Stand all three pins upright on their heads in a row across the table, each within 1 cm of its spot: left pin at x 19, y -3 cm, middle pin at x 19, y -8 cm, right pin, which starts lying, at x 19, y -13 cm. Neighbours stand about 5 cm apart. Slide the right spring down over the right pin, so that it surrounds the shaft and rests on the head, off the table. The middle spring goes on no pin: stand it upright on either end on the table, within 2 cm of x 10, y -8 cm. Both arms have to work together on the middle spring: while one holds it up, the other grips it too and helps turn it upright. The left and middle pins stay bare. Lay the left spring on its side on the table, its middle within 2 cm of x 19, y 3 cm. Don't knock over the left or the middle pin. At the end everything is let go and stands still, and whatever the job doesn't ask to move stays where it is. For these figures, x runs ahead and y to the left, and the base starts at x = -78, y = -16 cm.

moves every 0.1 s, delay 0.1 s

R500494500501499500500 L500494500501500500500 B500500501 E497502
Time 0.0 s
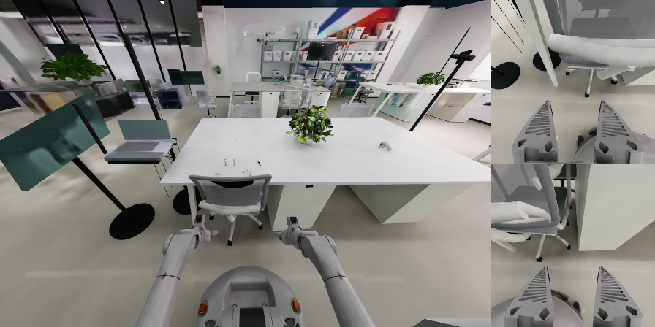C539 R558716348495586550600504504119e554608229 L442712348494587550600505504119e439608229 E500539

R500488500 L501488500502501500500
R500474499503497501492 L502475498504502499492
R500462499505495502492 L503463497506503498492
R502450497506494501488 L504451495508504498488
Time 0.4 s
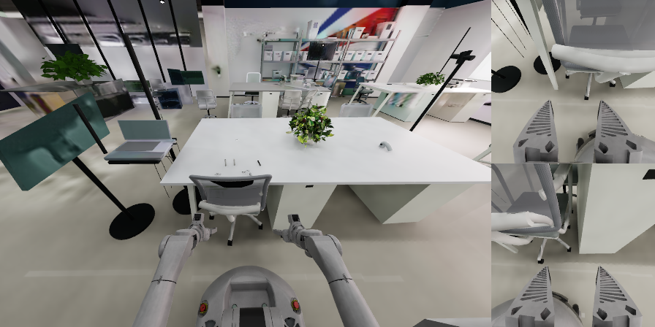C539 R558707349492584554600504508112e556608226 L443704348496584554600504502113e438607224 E500539

R504441496506493501492 L503443494510504498491
R503437496507493502488 L503439493511504498487
R503437497508493501492 L504438493511504498491
R502437496508492501488 L505437494511505498488
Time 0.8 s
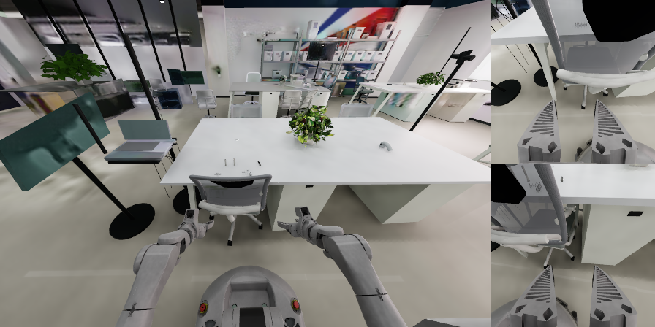C539 R559682349485578561598505517095e565606217 L444680347501575566600501497095e435603211 E500539

R502437496508492501492 L505436495511505498492
R502437497508493501488 L505436495511505499488
R500437497508493501492 L505437495511504499491
R500436500507493501487 L505437498510504498486
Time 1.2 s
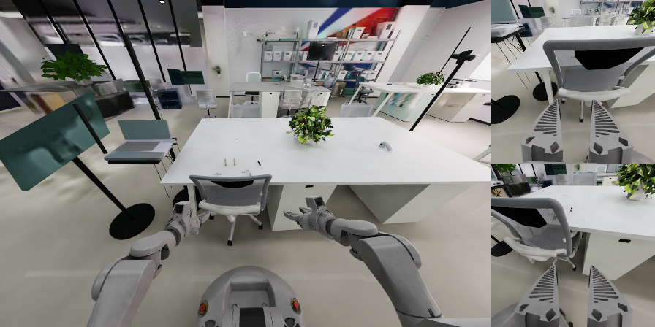C539 R561655349477569569596504528078e574604212 L445653346506563577600501491078e431597199 E500539

R500436502507492501491 L506436501510505498490
R500436512508491500485 L505438510509505498484
R499438519507491500489 L505440518508505498489
R499446533505491500484 L504447533506505499484
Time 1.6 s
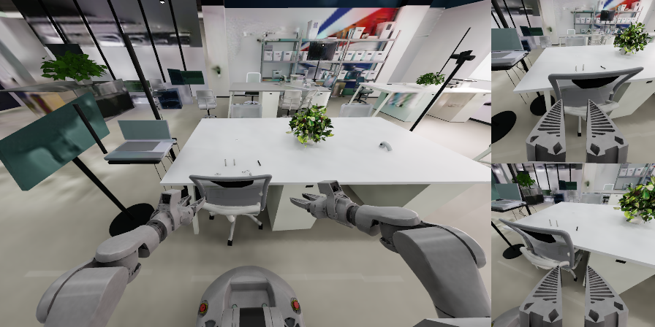C539 R561630352468562572592502539057e583604218 L446628349513552584599500485056e429595197 E500539

R499454544503491500489 L503455543504505500489
R502464543502493500489 L501464542503504500489
R507473538502495498494 L500473535502503500494
R508483527501497498494 L501482524501502500494
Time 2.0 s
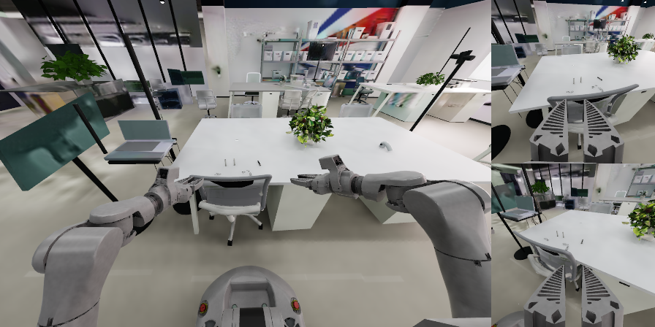C539 R559614366459559569587502550038e597602241 L447613363518549585598500479038e423601217 E500539

R501488517 L500487517501502500500
R499492510500498500500 L501493510e491498514
R502496507 L500495507
R499497504 L498498504
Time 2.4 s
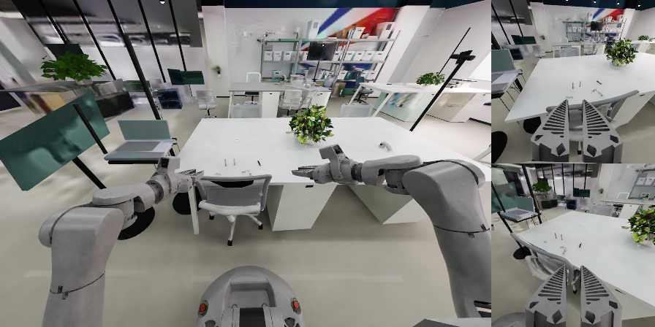C539 R561610373458559569585501552034e603598250 L447609369521548585597500477034e420602226 E500539

R497497502e510493500 L499498503
R497498501e510493499
R504499503
hold
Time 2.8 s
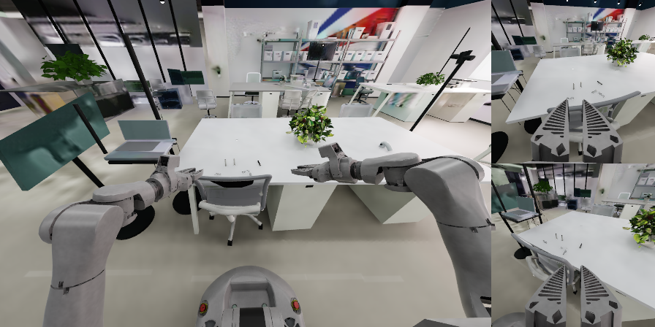C539 R560610374457559568585501553034e605596251 L447608370520548585597500477034e419602228 E500539

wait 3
B504497505
B507493510
B511490514
B514487516
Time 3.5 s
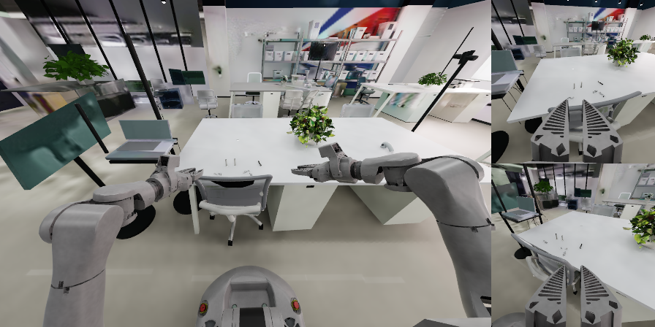C539 R560610374457559568585501553034e605596252 L446608370520548586597500477034e419602228 E500539

B515486516
B515485516
B515485516
B515485516
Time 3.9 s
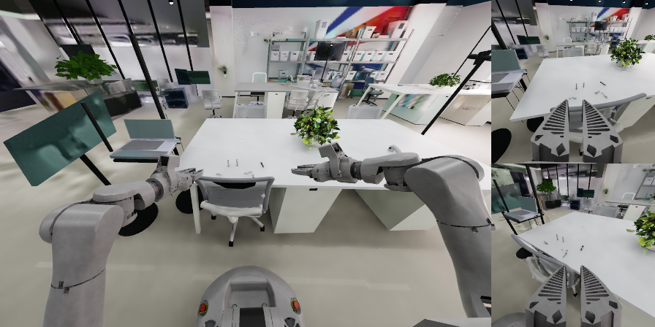C539 R562609374457559568585501553034e606595251 L448607370520548585597500477034e420601229 E500539

B516485516
B516485516
B516485516
B516485516
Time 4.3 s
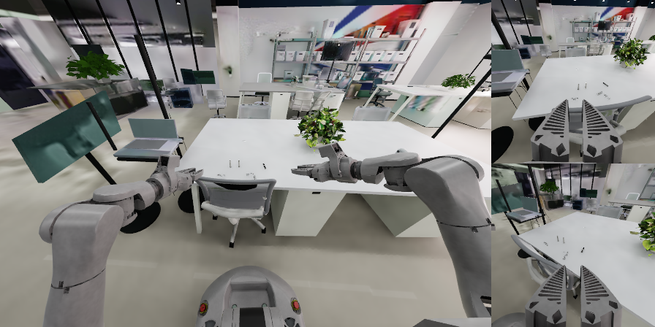C538 R558607375456559568584501554034e604593253 L445605370519548586598500478034e418599228 E500539

B515485516
B515485516
B515485516
B515485516
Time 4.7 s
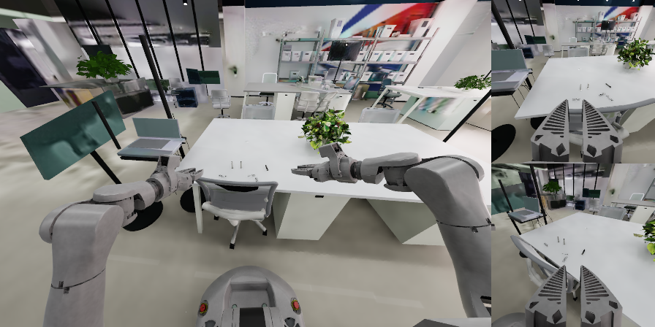C538 R561606372457559568585501553034e607593249 L448604367520548586597500478034e421598225 E500539

B515485516
B516485515
B516485516
B516484516
